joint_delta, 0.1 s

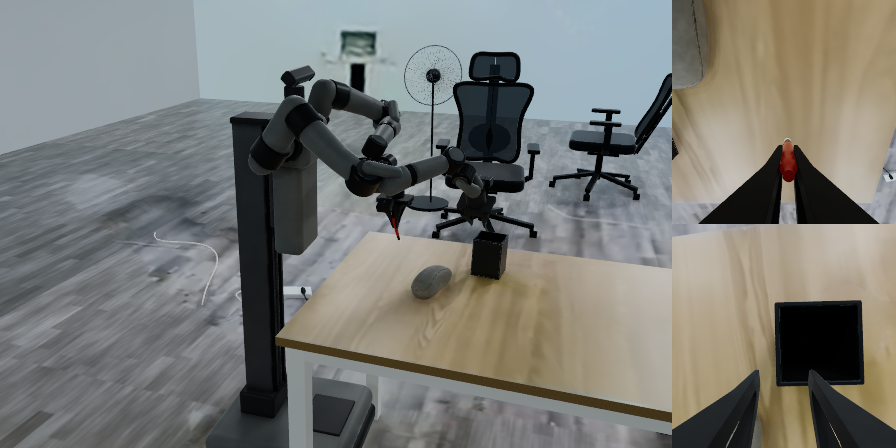R joints -52 8 -48 -81 3 56 -56, 578 96 169, 9 46 -88, 98 -19 0, 36. L joints -62 44 -82 -141 -9 80 -60, 332 53 152, 4 1 -100, -99 13 -3, 8. Torso joints 602. Base. Camera 706 -1770 830, -28 90 -34, 96 30 0

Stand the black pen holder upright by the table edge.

R495474500520493493494504 L504504497498500500505495 B500500501
